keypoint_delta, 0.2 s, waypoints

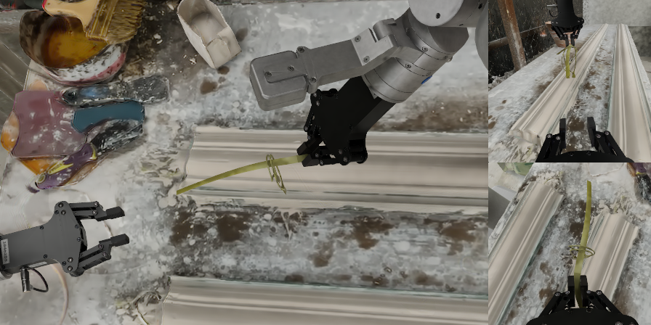R -66 696 263, -60 77 -23, -35 0 94, 7. L -313 744 203, 97 11 24, 24 0 -97, 28. Camera 866, -19 92 34, 98 20 0

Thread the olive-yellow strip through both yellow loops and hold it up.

R500500500499500504502500496 L500500501501500494499500503
